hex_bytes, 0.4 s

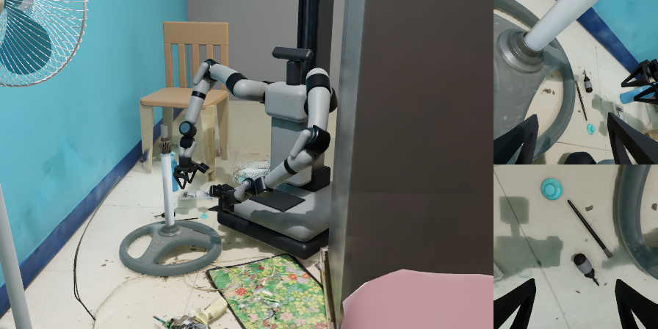R -276 843 2049, -1 100 2, -33 2 -94, 70. L -141 802 1764, -83 37 42, 2 -73 68, 60. Camera 1021, 0 34 94, 100 0 0

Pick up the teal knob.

9B56A9C207E48DC5D0398800800800800800800502
